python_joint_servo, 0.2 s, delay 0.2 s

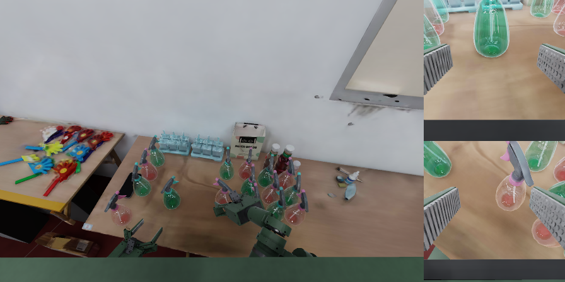R joints 103 -100 27 98 -15 -82 -144, 443 -55 226, 55 27 -79, 44 -90 0, 76. L joints -42 -98 106 -95 31 -17 -8, 391 255 104, 86 -34 -38, -37 -93 0, 85. Torso joints 368. Base. Camera 111 0 926, 69 0 -73, 0 -100 0
right.servo_j([1.803, -1.738, 0.480, 1.708, -0.266, -1.429, -2.508])
right.gripper.move(0.076)
left.servo_j([-0.733, -1.709, 1.844, -1.666, 0.545, -0.291, -0.140])
left.gripper.move(0.085)
torso.move(0.368)
base.move(0.000, 0.000, 0.000)

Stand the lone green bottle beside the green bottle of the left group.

right.gripper.move(0.075)
base.move(0.018, -0.007, 0.008)
